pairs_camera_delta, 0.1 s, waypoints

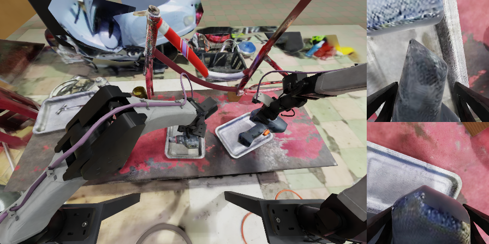R 387 -39 597, -18 28 94, 69 -65 32, 84. L 43 45 594, 4 30 95, 96 24 -12, 74. Camera 641, 1 -44 -90

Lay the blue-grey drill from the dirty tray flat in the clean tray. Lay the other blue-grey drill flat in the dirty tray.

R: position x=-17 y=-24 z=+14 rotation rx=+6.7 ry=-5.6 rz=+1.2 grip=-41 | L: position x=+23 y=-33 z=+5 rotation rx=+5.6 ry=+3.7 rz=+0.7 grip=-42
